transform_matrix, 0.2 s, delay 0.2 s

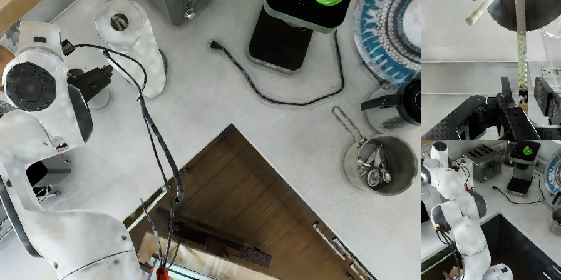R 548 630 231, 27 49 -83, -88 48 -1, 30. Camera 444 176 953, 8 3 -100, 35 -94 0
matrix: -0.391 -0.880 0.271 0.548 -0.731 0.476 0.490 0.630 -0.560 -0.006 -0.829 0.231; gripper: 0.030

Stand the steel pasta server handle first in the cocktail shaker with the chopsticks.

matrix: -0.395 -0.880 0.264 0.512 -0.734 0.475 0.485 0.567 -0.552 -0.002 -0.834 0.265; gripper: 0.087
